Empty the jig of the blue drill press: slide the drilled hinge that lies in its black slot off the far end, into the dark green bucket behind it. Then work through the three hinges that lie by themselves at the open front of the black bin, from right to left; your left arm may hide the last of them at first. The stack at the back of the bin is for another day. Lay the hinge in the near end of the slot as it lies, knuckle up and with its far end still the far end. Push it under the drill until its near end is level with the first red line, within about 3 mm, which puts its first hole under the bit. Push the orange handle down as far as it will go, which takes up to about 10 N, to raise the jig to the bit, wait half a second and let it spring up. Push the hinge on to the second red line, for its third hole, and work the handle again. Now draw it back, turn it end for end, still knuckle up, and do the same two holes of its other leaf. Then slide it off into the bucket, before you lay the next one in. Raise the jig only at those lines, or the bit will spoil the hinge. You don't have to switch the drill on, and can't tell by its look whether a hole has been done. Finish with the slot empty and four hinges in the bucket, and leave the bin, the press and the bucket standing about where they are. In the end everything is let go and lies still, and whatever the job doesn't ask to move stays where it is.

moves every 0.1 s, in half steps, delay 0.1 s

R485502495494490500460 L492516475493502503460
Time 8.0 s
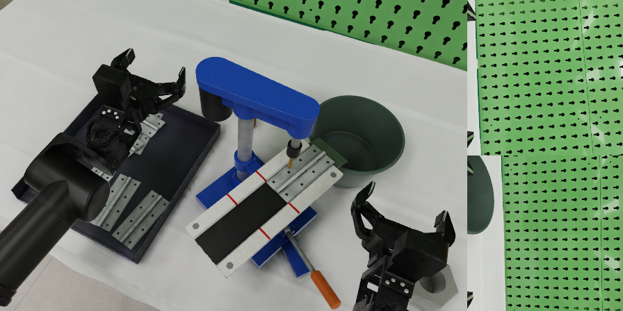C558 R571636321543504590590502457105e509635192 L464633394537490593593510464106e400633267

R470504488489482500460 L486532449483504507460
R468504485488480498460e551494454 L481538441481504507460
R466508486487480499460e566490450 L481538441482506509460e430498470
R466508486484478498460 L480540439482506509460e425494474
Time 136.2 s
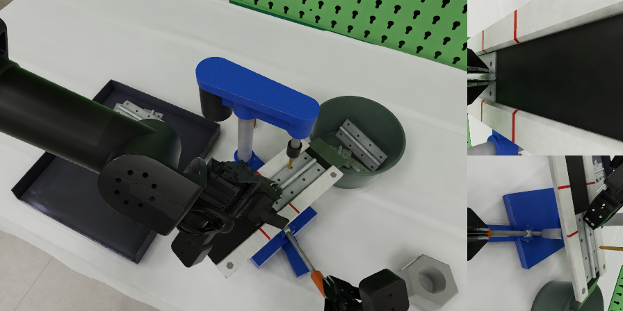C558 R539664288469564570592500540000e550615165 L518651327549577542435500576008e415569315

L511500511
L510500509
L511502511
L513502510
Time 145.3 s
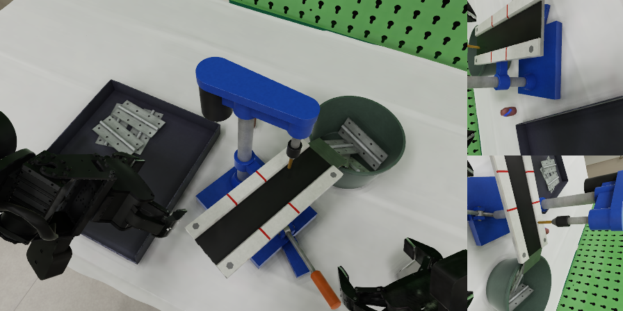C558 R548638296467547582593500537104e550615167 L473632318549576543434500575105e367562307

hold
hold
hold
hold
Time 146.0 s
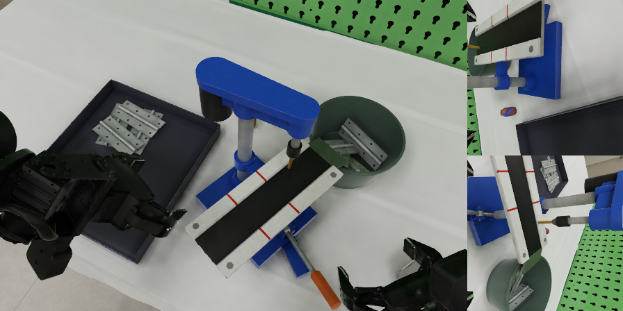C558 R547638296467547582593500537104e550615167 L473632318549576543434500575105e367562307

done
